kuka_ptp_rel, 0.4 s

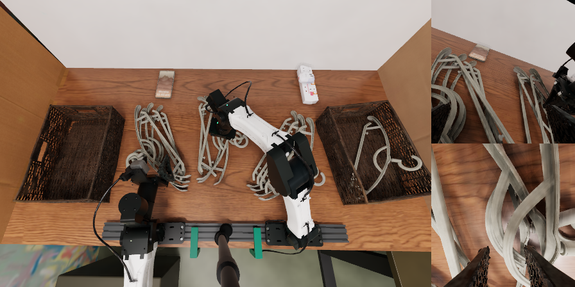R joints 34 128 101 -54 -6 44, 383 23 47, 8 17 -98, -18 -97 -18, 31. L joints 2 2 1 -8 8 -22, 241 238 171, 99 -7 -14, -1 -93 36, 89. Camera 61 31 791, 36 1 -93, 1 -100 -1

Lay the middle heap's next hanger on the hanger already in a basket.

R: PTP_REL {A1 -0.01, A2 0.26, A3 -0.03, A4 0.29, A5 -0.02, A6 -0.02}
R: GRIP(27.6)
